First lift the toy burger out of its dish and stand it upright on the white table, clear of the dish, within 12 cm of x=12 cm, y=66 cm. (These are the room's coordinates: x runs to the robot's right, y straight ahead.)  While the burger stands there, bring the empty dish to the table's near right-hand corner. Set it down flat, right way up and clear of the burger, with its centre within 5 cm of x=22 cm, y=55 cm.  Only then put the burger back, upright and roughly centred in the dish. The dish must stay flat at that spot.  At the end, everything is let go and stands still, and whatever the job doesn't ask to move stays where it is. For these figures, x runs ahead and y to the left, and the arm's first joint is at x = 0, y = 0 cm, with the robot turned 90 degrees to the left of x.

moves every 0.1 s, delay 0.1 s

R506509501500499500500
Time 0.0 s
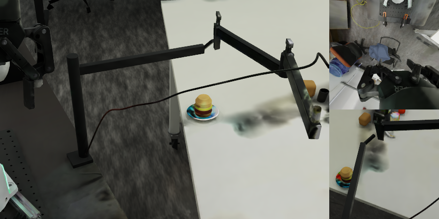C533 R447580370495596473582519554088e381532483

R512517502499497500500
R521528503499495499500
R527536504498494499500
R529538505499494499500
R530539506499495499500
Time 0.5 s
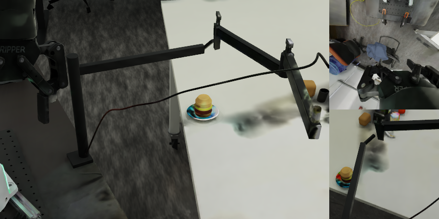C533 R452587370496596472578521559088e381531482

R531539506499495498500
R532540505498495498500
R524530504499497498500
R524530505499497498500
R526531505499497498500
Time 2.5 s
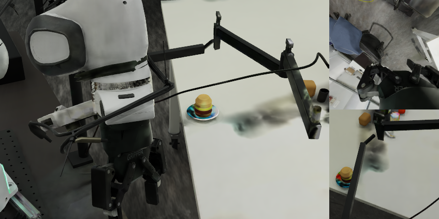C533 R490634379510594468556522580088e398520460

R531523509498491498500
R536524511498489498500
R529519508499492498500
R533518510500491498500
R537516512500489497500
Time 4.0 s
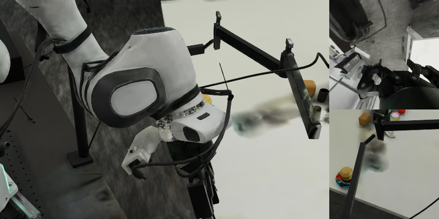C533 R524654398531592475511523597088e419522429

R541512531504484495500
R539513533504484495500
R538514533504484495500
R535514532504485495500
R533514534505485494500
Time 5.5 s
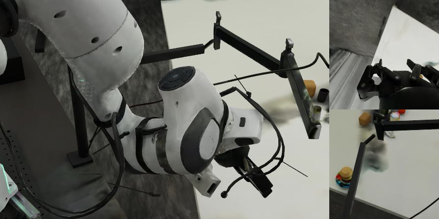C533 R551670441551584520455506589088e445545404

R515514543510485493500
R513514544511486493500
R512512546512487493500e519553471
R511510548512487493500
R508509547512487493500
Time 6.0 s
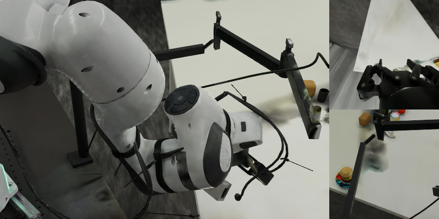C533 R553676458550577538439501579088e452558397

R505508547512487494500
R503507548511487493500
R504504536508489494500e515532498
R501503537507489494500e514530501
R498503538507488494500
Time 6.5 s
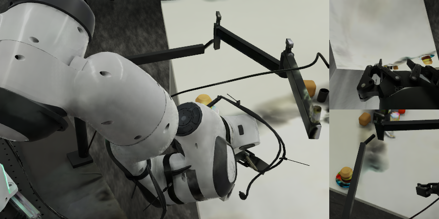C533 R552680475547569555428494569088e458572393

R495503542507487494500
R498502534506490495500
R495502535505489495500
R491502536505488494500
R487502540505487493500
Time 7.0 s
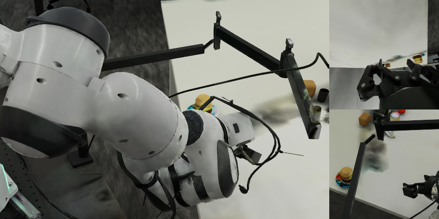C533 R548682488542563565419492559088e462581395

R490501531504490494500
R488501532504490495500e508514508
R485500533503489494500e509513510
R481500537503488494500
R485500530503491496500
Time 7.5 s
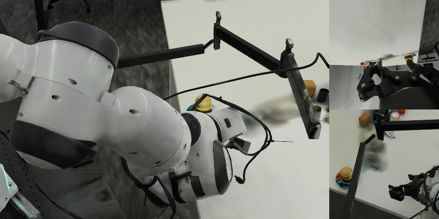C533 R542684501536558573412494548088e465587397

R482499531503491497500
R480498533503490496500
R477498537503489496500
R482498529503491496500
R481498529503491496500
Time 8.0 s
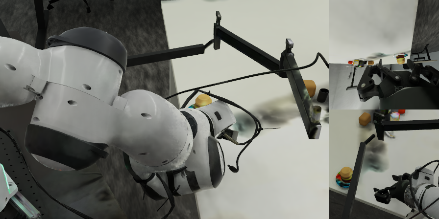C533 R535685514529555578407495537088e468591401

R483498527503492496500
R484498525503492496500
R485498523502492496500
R487497520502493496500
R491497516502494496500
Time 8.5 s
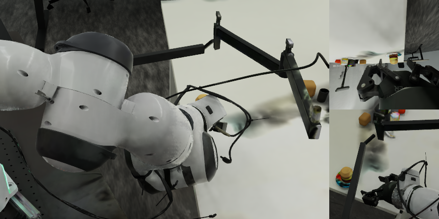C533 R528686524523553582404496529088e470594405

R494496513502495496500
R496497511502495496500
R497497510501495496500
R497497510501496496500
R497498510501496496500
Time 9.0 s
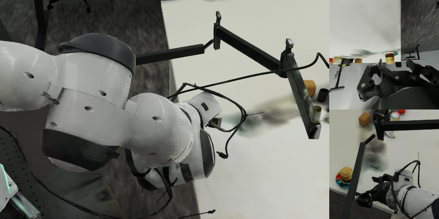C533 R525686528520551584403496525088e471596407

R498498508501496496500
R500499506501497497500
R502498504501497497500
R503498503500498497500
R503498502500498497500
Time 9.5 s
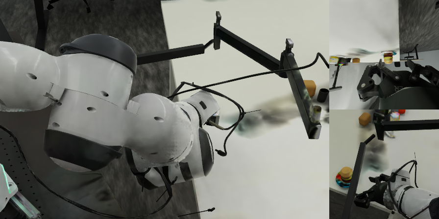C533 R523686531519550584403497523088e472596408

R503498501500498497500
R502498501500498497500
R502499501
hold
hold
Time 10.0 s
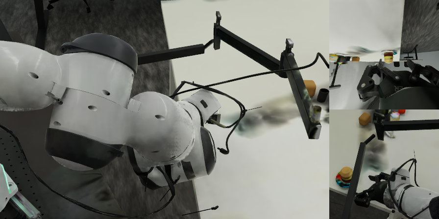C533 R524685531519550585402499522088e472596408

hold
R499501498
R499501498
R499501498
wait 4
R503502509499503500500
R507504519499505501500
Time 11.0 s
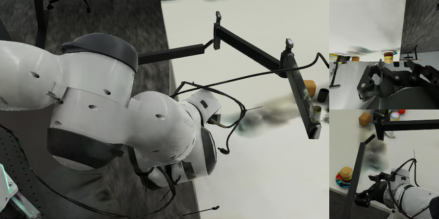C533 R524685531518550585402500521088e472597409

R512506533498508501500e493544487
R515507541499510501500
R512504534501508501500
R512503530503507501500
R515504524503506501500
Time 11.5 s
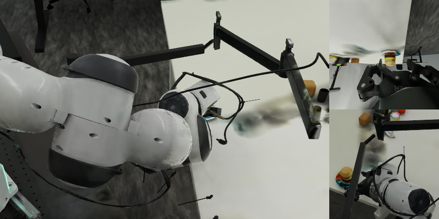C533 R527688542523554581404501527088e472606408

R516503517502506500500e499525507
R516502517502505500500e502516513
R516502517501504501500
R515500516500504502500
R513498517501503502500
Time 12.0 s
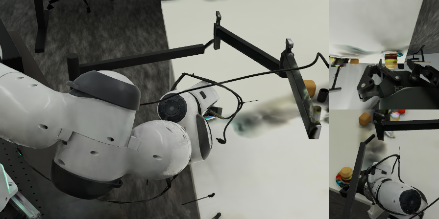C533 R529691548525553581404501529088e472614411

R511497515501503502500
R510497511501503502500
R510497510502504502500
R510497510502504502500
R510497510502504503500e503500512
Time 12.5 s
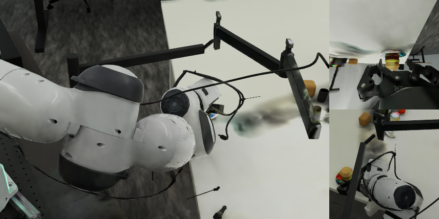C533 R531692552526553581404502529088e474614415

R509498510502504503500e504499514
R509498509502503502500
R508498508501503502500
R507497505501503502500
R506497502501502502500
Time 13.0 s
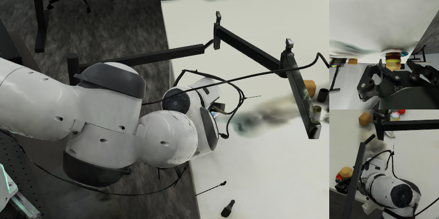C533 R532692554526552581405501530088e474615418

R506497501501502502500
R506497500501503502500
R505498500500503502500
R503498500
R503498501500501501460
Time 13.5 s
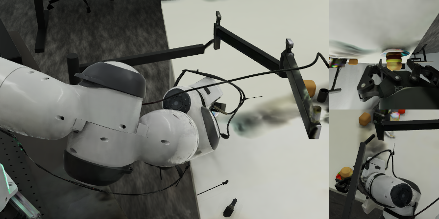C533 R533692554527552581405500531088e475615419

R503498501500501501460
R502498501500501500460
R501498501500500500460
R500498500500500500460e501497501
R500500499499500500460
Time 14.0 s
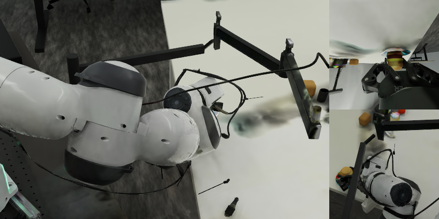C533 R533691555527552581405499532052e475614419

R500500499499500500460
R500500499499500500460
R500501499499500500460
R499502499
R499502499
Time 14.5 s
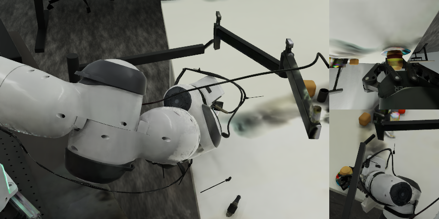C533 R533691555527552581405499533050e475614420

R499502499
R499502499
R500502499
R500502499
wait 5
R502491498
R504481496
R513478485500502500490
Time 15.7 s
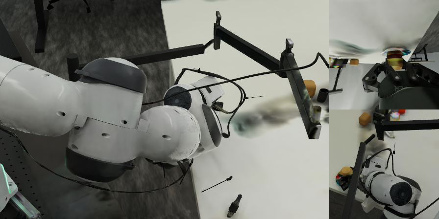C533 R534691554528553580405500533050e475612420

R521478476501503500490
R519482475501503501490
R521488468501504501490
R523493465502505501490
R521496468502504502490
